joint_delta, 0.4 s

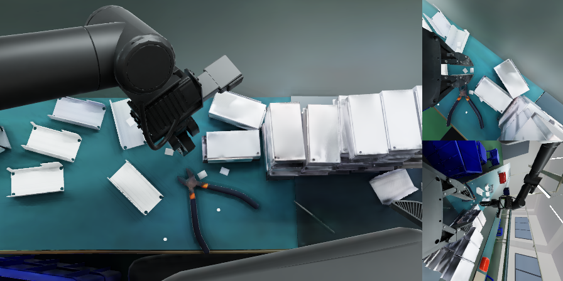R joints 36 -95 58 -118 -5 -56 -45, 149 -213 191, 68 68 -26, 71 -71 0, 69. L joints -83 24 -110 -94 114 62 35, 340 77 27, 0 0 -100, -84 -54 0, 26. Camera 148 35 836, 22 -2 -97, -11 -99 0

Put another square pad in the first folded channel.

R500500500500500500500501 L509495497509486494492501
